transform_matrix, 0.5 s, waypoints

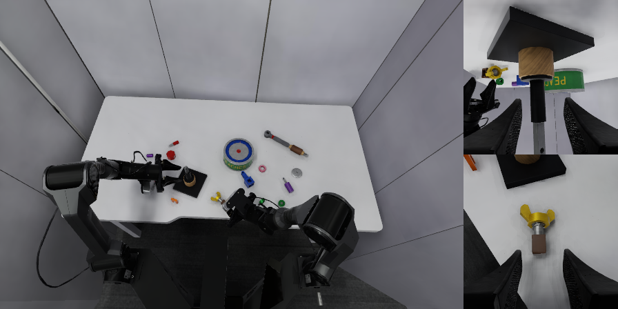R 208 -30 36, 44 54 -72, 78 -62 1, 38. L 306 168 84, 20 -85 -49, 98 22 2, 39. Camera -89 -22 936, 50 -1 -87, 2 -100 2
right matrix: 0.439 0.784 0.438 0.208 0.572 -0.620 0.538 -0.030 0.693 0.015 -0.720 0.036; gripper: 0.038
left matrix: -0.093 0.975 0.201 0.306 0.482 0.220 -0.848 0.168 -0.871 0.018 -0.491 0.084; gripper: 0.039

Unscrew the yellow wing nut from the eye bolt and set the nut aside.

right matrix: 0.427 0.790 0.441 0.210 0.571 -0.613 0.546 -0.026 0.701 0.018 -0.713 0.034
left matrix: -0.093 0.979 0.182 0.301 0.477 0.204 -0.855 0.166 -0.874 0.007 -0.486 0.088; gripper: 0.040
